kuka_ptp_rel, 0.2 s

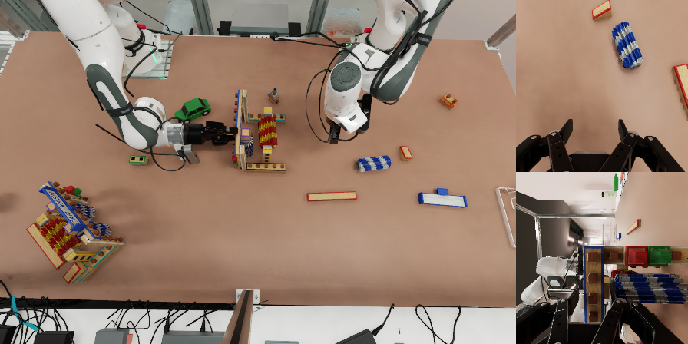R joints 20 33 5 -125 111 101 -72, 444 -56 175, -1 100 0, 0 0 -100, 53. L joints -31 8 -1 -134 9 128 -119, 395 309 128, -12 25 -96, 97 -16 -16, 78. Camera 839 24 935, -32 0 -95, -1 100 0

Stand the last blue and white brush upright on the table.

R: GRIP(53.9)
L: PTP_REL {A1 0.54, A2 1.21, A3 1.62, A4 1.43, A5 2.94, A6 -0.82, A7 -2.79}
L: GRIP(78.6)
